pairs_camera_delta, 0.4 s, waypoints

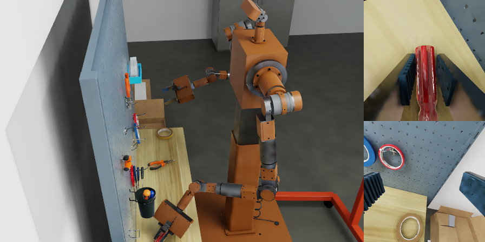R -95 -142 2273, -93 34 12, -20 -76 62, 88. L -99 523 1764, -53 82 22, -79 -57 23, 23. Camera 1452, 0 -83 -56

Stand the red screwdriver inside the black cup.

R: position x=+0 y=+0 z=+0 rotation rx=+0.0 ry=+0.1 rz=+0.0 | L: position x=+69 y=-64 z=+21 rotation rx=-3.2 ry=-1.8 rz=+3.3 grip=-23
